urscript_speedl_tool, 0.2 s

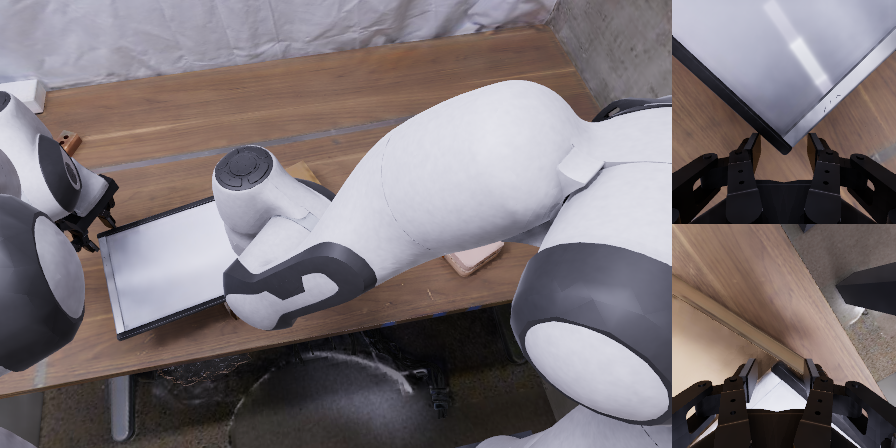R -114 787 339, -2 100 1, -40 0 -92, 42. L -432 786 426, 3 100 -1, -40 0 -92, 42. Camera 897, 0 87 49, 100 0 0

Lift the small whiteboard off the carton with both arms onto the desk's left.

speedl(in_tool([-0.094, 0.102, -0.002, 0.01, 0.00, 0.08]), a=5) # right
rq_move(129) # right
speedl(in_tool([-0.094, 0.076, -0.013, 0.00, -0.01, 0.10]), a=5) # left
rq_move(130) # left
